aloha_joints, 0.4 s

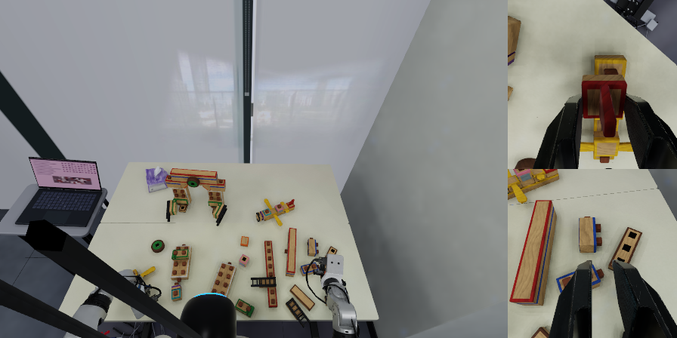R joints 10 -62 -46 -18 77 62 -8, 271 -349 150, 83 -12 -55, -15 -99 -1, 16. L joints -77 102 -85 2 11 -50 -59, 202 286 64, 0 0 -100, -57 82 -1, 31. Camera -62 -68 1000, 68 -4 -73, -3 -100 2
[-1.345, 1.773, -1.483, 0.030, 0.198, -0.870, -1.031, 0.38, 0.177, -1.084, -0.797, -0.316, 1.347, 1.075, -0.143, 0.19]

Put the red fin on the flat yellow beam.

[-1.319, 1.775, -1.495, 0.052, 0.245, -0.898, -0.985, 0.00, 0.177, -1.084, -0.797, -0.316, 1.347, 1.075, -0.143, 0.19]
